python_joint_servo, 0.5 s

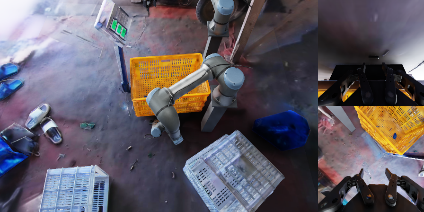R joints -79 -99 -108 -63 93 -133, 530 -331 717, -1 5 -100, 60 80 4, 72. L joints -54 -187 -92 -16 58 -48, 440 294 56, 1 -64 -77, 100 1 0, 56. Camera 381 1008 1749, 3 -45 -89, -100 -7 0
right.servo_j([-1.383, -1.729, -1.885, -1.102, 1.626, -2.321])
right.gripper.move(0.072)
left.servo_j([-0.939, -3.269, -1.612, -0.287, 1.019, -0.836])
left.gripper.move(0.056)

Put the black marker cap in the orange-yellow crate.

right.gripper.move(0.071)
left.servo_j([-0.985, -3.366, -1.523, -0.251, 1.000, -0.885])
